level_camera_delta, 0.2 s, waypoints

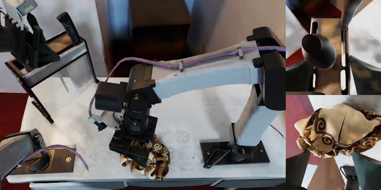R 22 568 196, -9 95 -29, 24 30 92, 87. L -250 392 416, 60 47 65, 74 -2 -67, 72. Camera 653, 2 82 57, 100 -3 0

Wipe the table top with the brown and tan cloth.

R506518504504498495496 L500500500500500500486
